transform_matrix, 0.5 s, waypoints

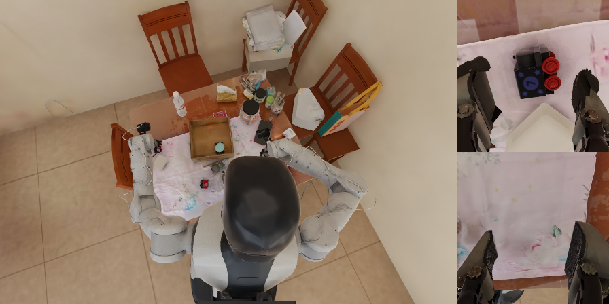R 425 -164 130, 26 7 -96, 29 -96 0, 65. L 489 483 57, 33 8 -94, 26 -97 0, 68. Camera 35 58 1255, 33 -1 -94, 1 -100 1
right matrix: 0.921 0.289 0.262 0.425 0.279 -0.957 0.075 -0.164 0.272 0.004 -0.962 0.130; gripper: 0.065
left matrix: 0.909 0.261 0.325 0.489 0.247 -0.965 0.084 0.483 0.336 0.004 -0.942 0.057; gripper: 0.068

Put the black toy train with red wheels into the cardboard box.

right matrix: 0.920 0.290 0.262 0.425 0.280 -0.957 0.074 -0.164 0.273 0.006 -0.962 0.131; gripper: 0.066
left matrix: 0.863 0.396 0.314 0.484 0.371 -0.918 0.137 0.478 0.343 -0.002 -0.939 0.042; gripper: 0.067
